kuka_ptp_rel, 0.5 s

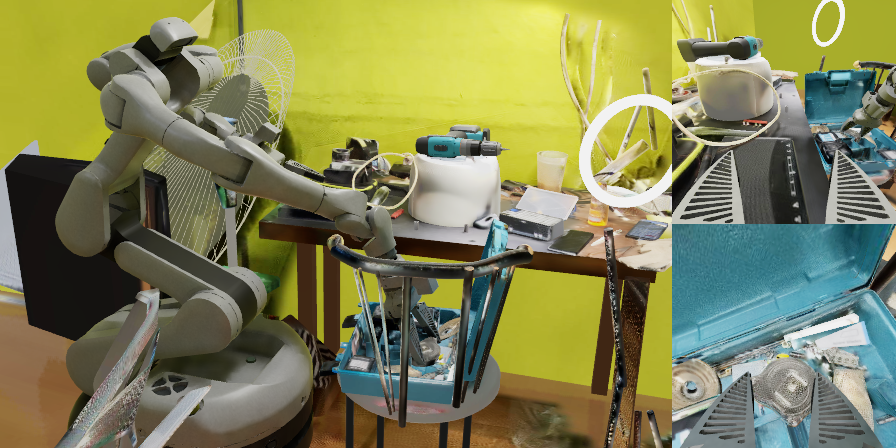R joints 22 -14 -105 -50 139 -19 -40, 687 -59 46, 42 6 -91, -19 -97 -15, 79. L joints 149 -7 -9 -167 -8 1 -8, 274 266 313, 92 2 -40, 2 -100 1, 119. Camera 1015 -1608 932, -32 88 -34, 94 34 0

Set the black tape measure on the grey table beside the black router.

R: PTP_REL {A1 6.66, A2 -8.80, A3 0.17, A4 -18.30, A5 -1.49, A6 -2.07, A7 -3.30}
R: GRIP(73.1)
